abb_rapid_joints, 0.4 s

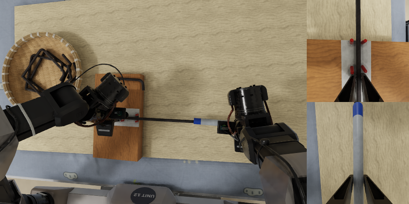R joints 9 95 -34 10 -2 -77, 227 -298 75, -1 0 -100, 100 -9 -1, 18. L joints -46 125 -92 50 7 48, 251 59 77, -19 0 -98, -98 6 18, 8. Camera 297 -206 736, 0 22 -98, -2 -97 -22
T_ROB_R: MoveAbsJ [8.9,94.8,-34.1,10.4,-2.1,-76.9], vmax, fine, tool0;
T_ROB_R: g_MoveTo 17.9;
T_ROB_L: MoveAbsJ [-46.3,125.0,-91.8,49.8,6.6,48.3], vmax, fine, tool0;
T_ROB_L: g_MoveTo 8.3;

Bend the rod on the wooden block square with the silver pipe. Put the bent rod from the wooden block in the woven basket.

T_ROB_R: MoveAbsJ [29.8,100.8,-42.4,14.4,-8.2,-58.4], vmax, fine, tool0;
T_ROB_R: g_MoveTo 0.0;
T_ROB_L: MoveAbsJ [-46.2,125.0,-91.8,49.9,6.6,48.1], vmax, fine, tool0;
T_ROB_L: g_MoveTo 0.0;
